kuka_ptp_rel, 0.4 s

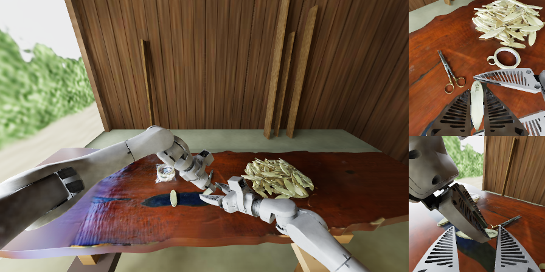R joints -50 -31 -21 -109 22 -27 19, 590 -2 71, 65 65 -38, 71 -71 0, 92. L joints -8 35 63 -95 -79 66 16, 603 -5 72, 37 -38 -85, -71 -70 1, 27. Base. Camera 41 23 638, 89 0 -46, 0 -100 0

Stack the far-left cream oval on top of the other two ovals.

R: PTP_REL {A1 0.19, A2 -0.08, A3 0.00, A4 0.38, A5 0.00, A6 0.13, A7 0.54}
R: GRIP(110.1)
L: GRIP(21.1)
